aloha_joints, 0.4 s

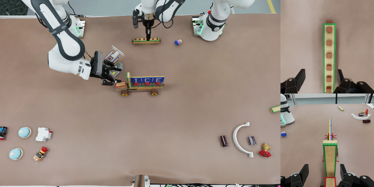R joints -2 12 33 -130 83 136 -130, 444 -97 203, -5 84 -54, 100 5 -1, 66. L joints -34 9 -47 -143 18 148 -6, 77 65 88, 2 0 -100, -100 -2 -2, 66. Camera 861 37 1038, -35 -2 -94, -1 100 -2
[-0.593, 0.163, -0.817, -2.501, 0.309, 2.584, -0.112, 0.75, -0.032, 0.206, 0.568, -2.268, 1.448, 2.379, -2.268, 0.75]

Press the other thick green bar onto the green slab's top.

[-0.627, 0.220, -0.803, -2.476, 0.343, 2.599, -0.159, 0.75, -0.043, 0.249, 0.563, -2.248, 1.508, 2.373, -2.334, 0.75]
